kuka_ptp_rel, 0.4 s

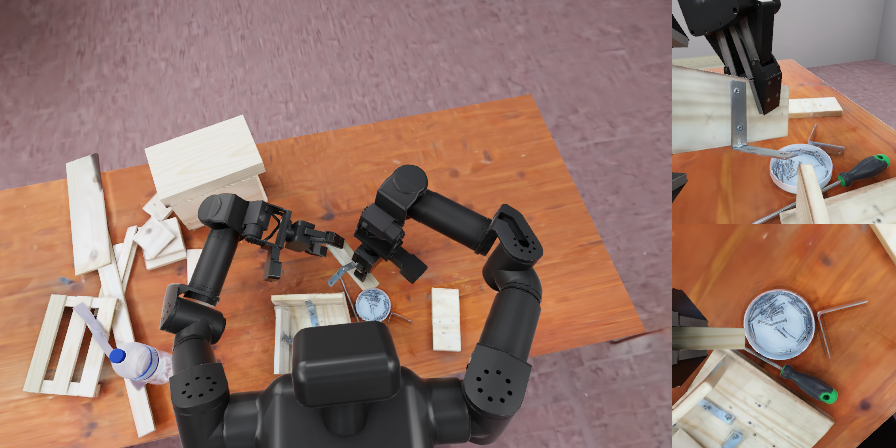R joints -75 -32 79 -89 14 -80 77, 332 -70 142, -19 18 -96, -68 68 26, 16. L joints -46 22 -36 -65 -25 -84 -57, 394 -3 168, -20 -86 -47, 12 45 -88, 87. Camera -10 0 1226, 41 -1 -91, -7 -100 -2

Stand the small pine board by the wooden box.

R: GRIP(0.0)
L: PTP_REL {A1 -3.70, A2 4.81, A3 -3.41, A4 1.42, A5 6.22, A6 -1.77, A7 -0.21}
L: GRIP(87.8)
